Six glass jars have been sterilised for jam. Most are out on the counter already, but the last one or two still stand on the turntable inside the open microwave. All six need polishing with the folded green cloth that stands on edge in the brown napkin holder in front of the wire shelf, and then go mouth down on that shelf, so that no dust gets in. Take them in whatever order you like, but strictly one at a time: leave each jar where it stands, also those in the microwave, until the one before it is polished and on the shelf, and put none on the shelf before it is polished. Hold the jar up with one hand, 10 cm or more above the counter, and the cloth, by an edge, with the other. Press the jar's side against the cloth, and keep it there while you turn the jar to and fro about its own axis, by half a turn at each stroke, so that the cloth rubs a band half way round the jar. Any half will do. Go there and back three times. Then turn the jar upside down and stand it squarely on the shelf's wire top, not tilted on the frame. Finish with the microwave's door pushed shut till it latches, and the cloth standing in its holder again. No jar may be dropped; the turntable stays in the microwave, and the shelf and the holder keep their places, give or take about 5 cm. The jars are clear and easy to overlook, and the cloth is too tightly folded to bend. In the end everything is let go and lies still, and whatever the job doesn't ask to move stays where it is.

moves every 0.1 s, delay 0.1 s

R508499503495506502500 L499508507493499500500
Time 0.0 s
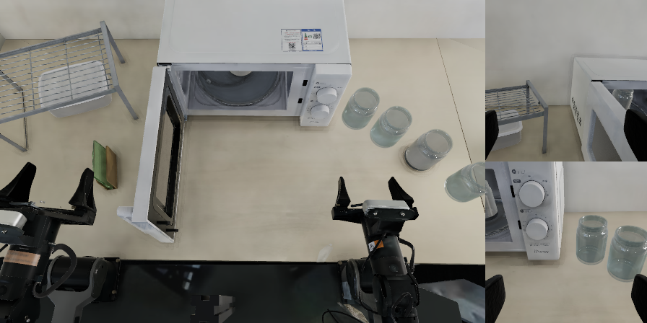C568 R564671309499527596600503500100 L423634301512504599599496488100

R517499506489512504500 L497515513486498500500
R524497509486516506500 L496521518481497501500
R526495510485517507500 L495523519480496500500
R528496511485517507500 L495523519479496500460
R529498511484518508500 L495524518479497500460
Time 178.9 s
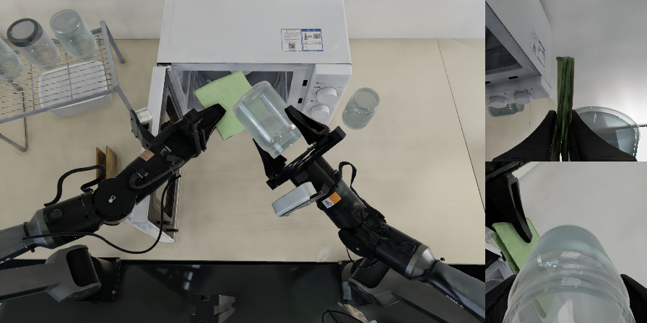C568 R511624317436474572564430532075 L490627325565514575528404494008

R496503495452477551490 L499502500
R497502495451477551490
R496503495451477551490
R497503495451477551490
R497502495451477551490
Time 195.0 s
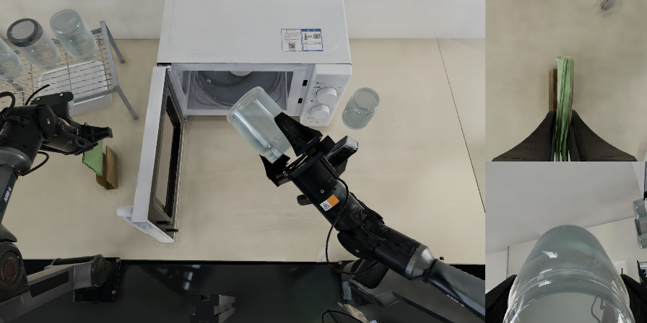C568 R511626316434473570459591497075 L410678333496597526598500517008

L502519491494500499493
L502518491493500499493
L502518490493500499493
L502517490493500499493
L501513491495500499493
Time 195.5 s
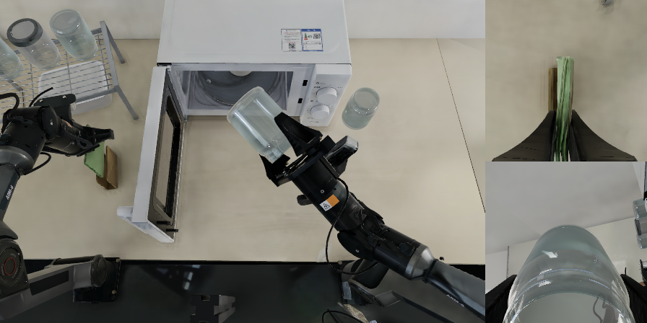C568 R511626316434473570459591497075 L410681333496597524599500517008

L501508494497500499493
L501504497
hold
hold
hold
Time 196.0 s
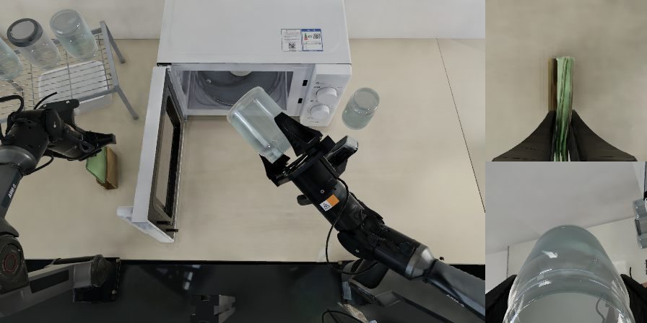C568 R511626316434473570459591497075 L410683331496598520599500517008

hold
L500511500
L499523500
L499530501
L499530502
L500523503
L500517503
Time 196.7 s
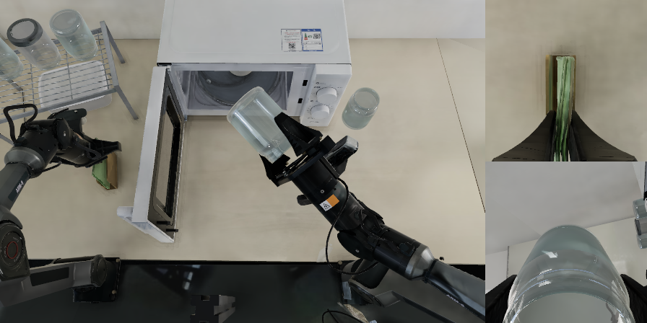C568 R511626316434473570459591497075 L410693330496598519599500517008

L500510502
L499506502
L499503501501500500529
L500501501501500500529
L500500501500500500521
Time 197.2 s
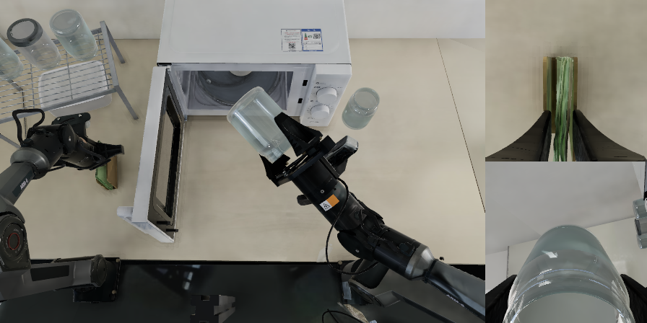C568 R511626316434473570459591497075 L410697331496598520599500516024

hold
hold
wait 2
L500485500
L500471500
L502459500502499499500
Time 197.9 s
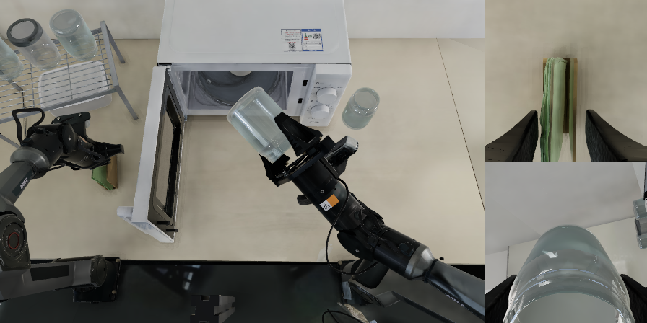C568 R511626316434473570459591497075 L410695331496598520599500516036

L504453499504498497500
L510447498507496493540
L515441499511494490540
L522437499513494487540
L526435499514494485529
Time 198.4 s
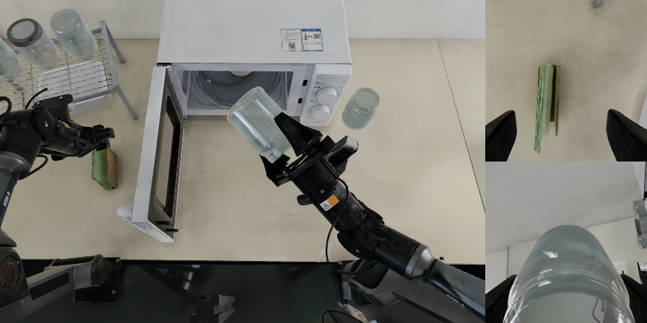C568 R511626316434473570459591497075 L413675332503596529598491520077

L532437498513495484516
L536438496513496483505
L543444495511498482500
L550448493510500481500
L557453491507502480500
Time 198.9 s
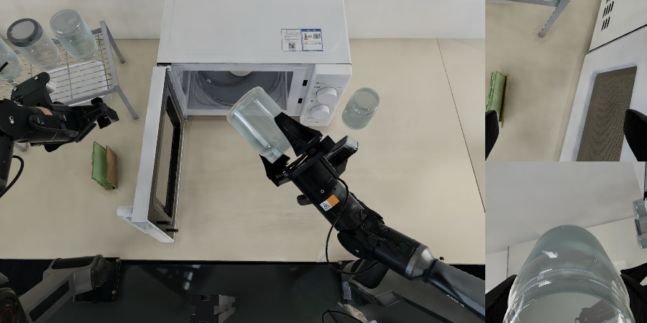C568 R511626316434473570459591497075 L426651333521586546591466523099

L559457489505503480500
L554463488503504482500
L547469487501504485500
L542472487501504486500
L527480489501503491500
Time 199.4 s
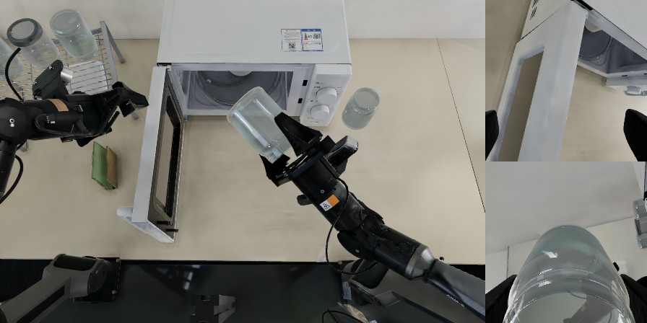C568 R511626316434473570459591497075 L448637330542576549581444518099

L527480489500504491500
L531477489499505489500
L538474487499506487500
L528482489498505491500
L529485490497505491500
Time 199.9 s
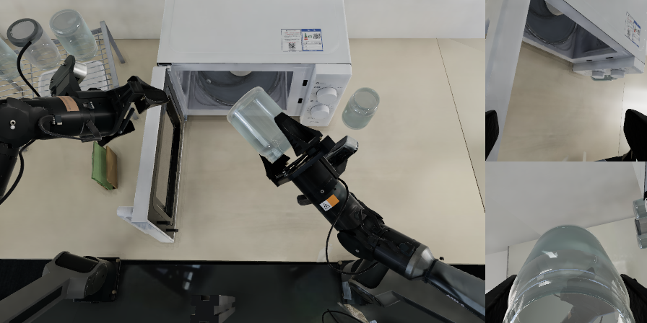C568 R511626316434473570459591497075 L460628326555570546573433513099

L532484490496506490500
L539480487495507488500
L528484490497505491500
L529485491496505491500
L533483491496506489500
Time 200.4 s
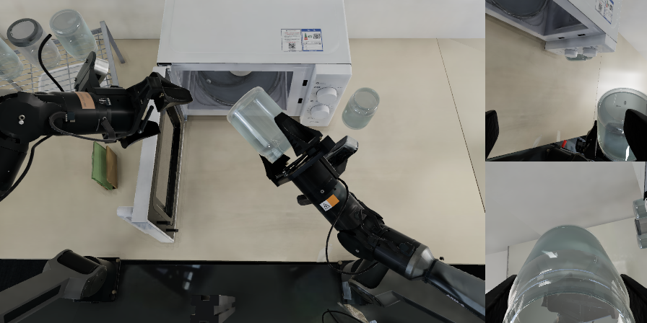C568 R511626316434473570459591497075 L472622322567565537565425512099

L539480490495507487500
L542480490494508486500
L544482490493508485500
L537486492494507487500
L535494497495504490500
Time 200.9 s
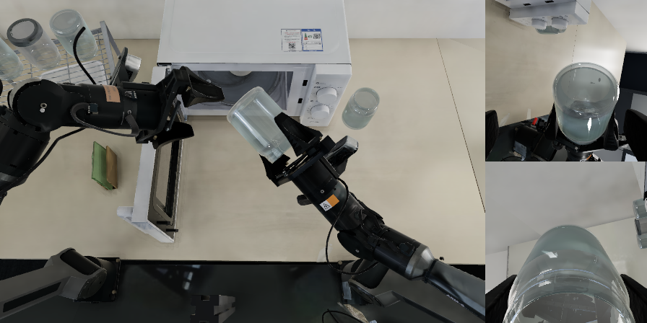C568 R511626316434473570459591497075 L487617319580556524554417513099

L535501501497503493500
L533506504499501495500
L529508506
L520506504
L516506503
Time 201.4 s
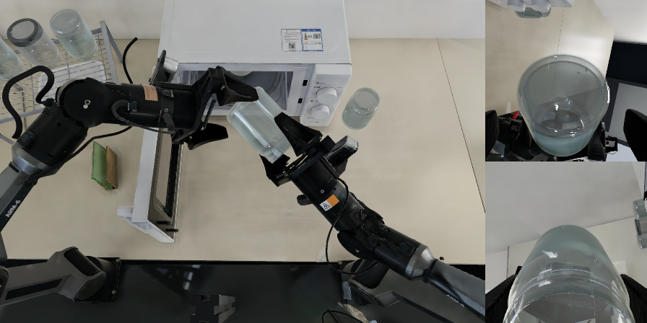C568 R511626316434473570459591497075 L500619319584550519548414515099

L514507503
L513507503
L510506502
L509505502
L508504501
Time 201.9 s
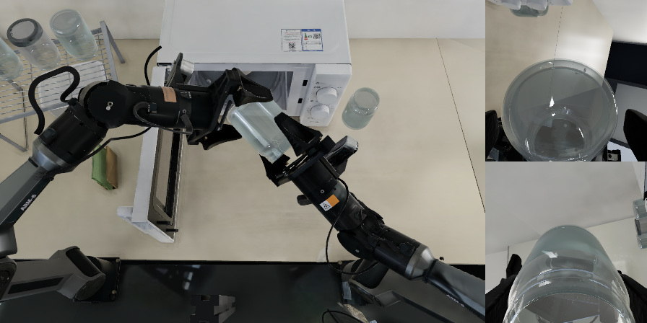C568 R511626316434473570459591497075 L505622320585550519547413515099

L508505502
L508505502
L507504502
L505502501
L503501500
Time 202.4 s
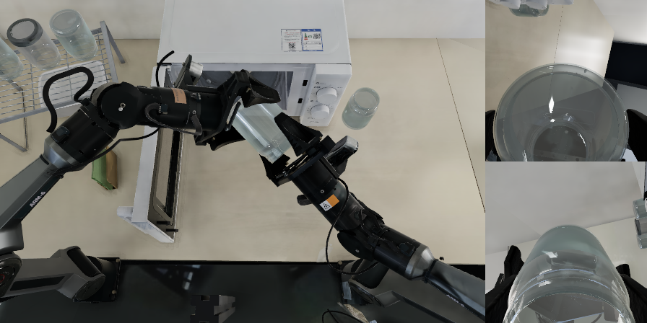C568 R511626316434473570459591497075 L508624321585550519547413516099

hold
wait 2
L501499500501500500492
L500500500500500500492
L500500500500500500495
hold
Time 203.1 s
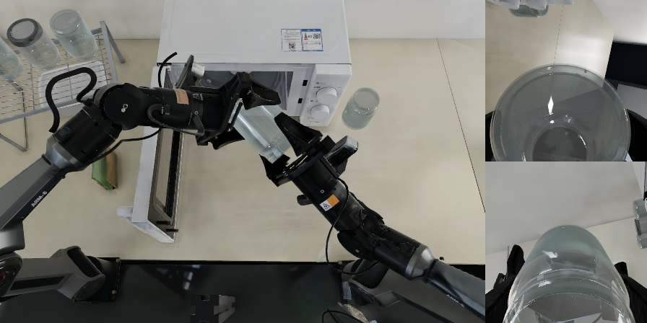C568 R511626316434473570459591497075 L509624321585550519548413515092

hold
hold
L500500500500500500460
L500500500500500500460
L500500500500500500460
L500499500500500500460
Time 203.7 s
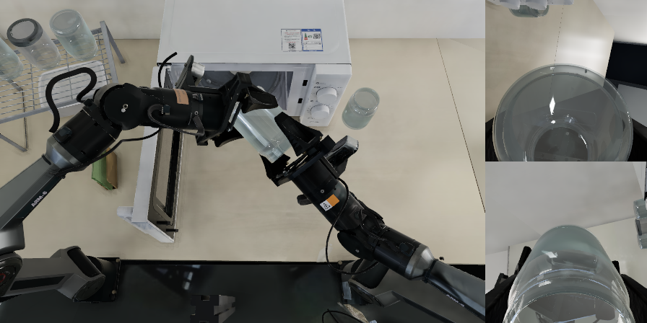C568 R511626316434473570459591497075 L509624321584550519548413515075

L500499500500500500460
L500499500500500500460
hold
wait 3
R500500500499500500526
R500500500499500500526
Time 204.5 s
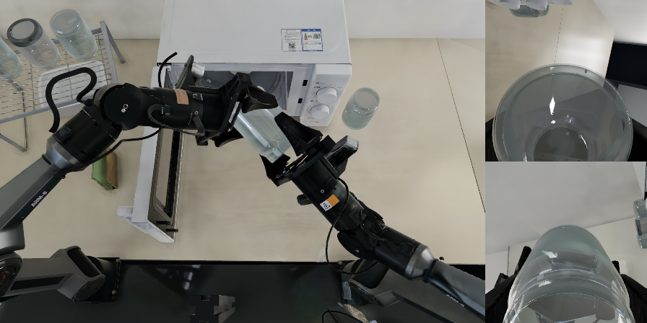C568 R511626316434473570459591497077 L509624321584550519548413515075

R500501500500500499520
R500506500 L500497499
R499506500 L500495498
R499506500 L500495498
R500506500 L500496499
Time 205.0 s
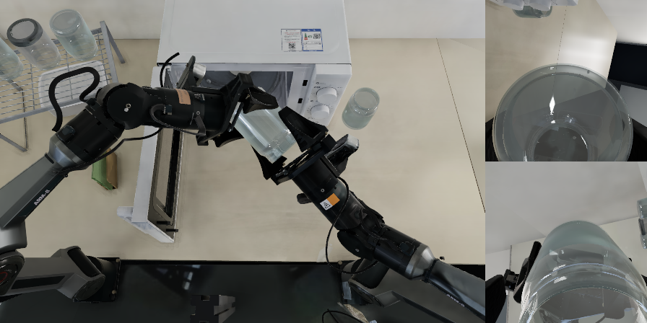C568 R511625317434472570459591498099 L509625321584551519549414516075

R510508491 L489493509
R519510481 L478490519502500500490
R520510487496502497500 L468489525505496503490
R516509499494504494500 L463491526507493506490
R512507505493504493500 L466495522507492507490
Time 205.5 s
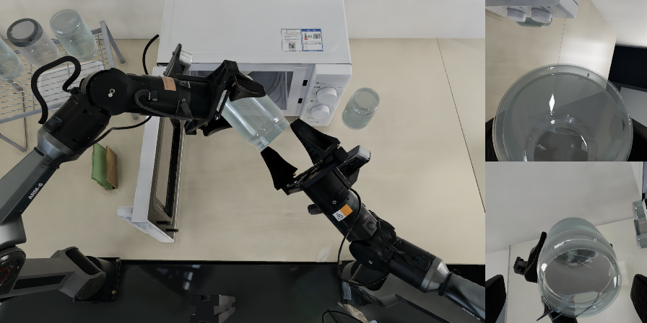C568 R516627312434474571461592497099 L502623327583552522550415515075

R510507511492505492500 L463495519508492508490
R510505514492506492500 L460495518508491508490
R511505517492507491500 L456495518508490508490
R508503512495505494500 L467495513506492506490
R509504512494506494500 L466497512506492507490
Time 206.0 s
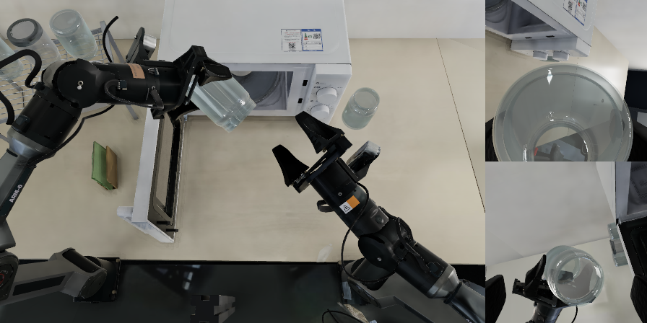C568 R520631317438490578471595489099 L488622335573558536557419513075

R510505514494506493500 L462498513506491508490
R512507517493507491500 L457498514507490509490
R509506514493506494500 L465499512506492507490
R510507513493506493500 L464501511506493508490
R512508515493506492500 L461502511506492509490
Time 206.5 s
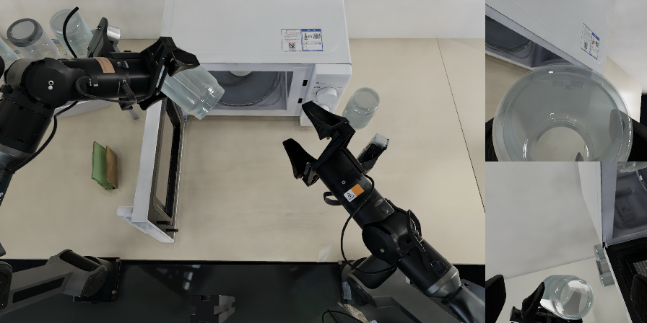C568 R524633322444502583479596484099 L474620340563561548563424513075

R514509517492508491500 L455503512506491510490
R510507513493506493500 L465502509505493508490
R511507513493506493500 L464502509505493509490
R514507515492507492500 L461504510505492510490
R517508517491508491500 L455504511505491511490
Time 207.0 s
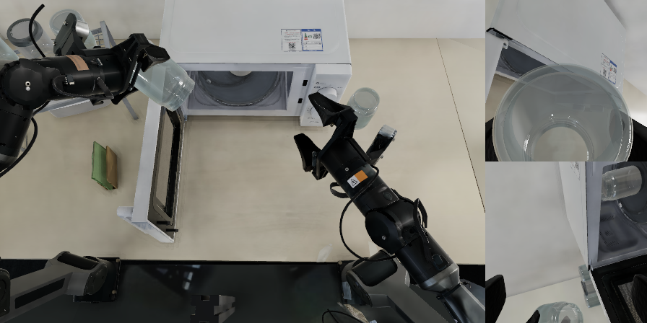C568 R530636328453515587487596476099 L460621344551563558570430515075

R513507513493506493500 L464504509504493509490
R514508513492506493500 L464505508504493509490
R516508515492507492500 L461506509504492510490
R520508517491508491500 L456507510504491511490
R516506513493506493500 L464504509504493509490
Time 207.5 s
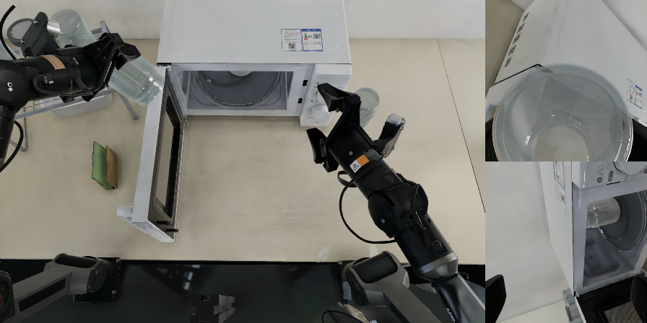C568 R536639333463529588495594467099 L445623348537566565576438519075

R517507513492506493500 L463505510504493509490
R520507515491506492500 L460506511505493510490
R523508517490507490500 L455507513505492511490
R518507513492505492500 L464505510504493509490
R519507513491504493500 L465506510504493509490
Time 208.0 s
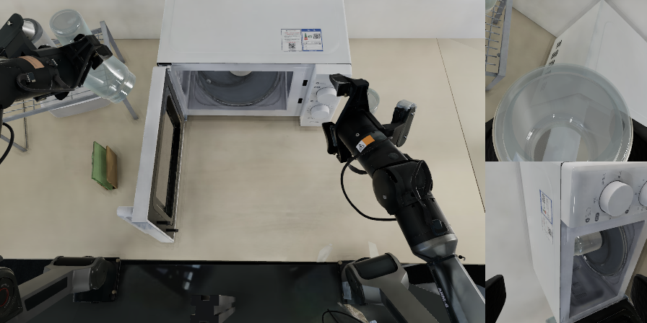C568 R543641339474543587501590456099 L431627352523568570581447525075

R523508515490504492500 L461508512504493510490
R526509516489505491500 L456510513504493511490
R519507512491504494500 L464508511503494509490
R520509512490503494500 L463510511502494509490
R525508514490503493500 L460513512501494510490
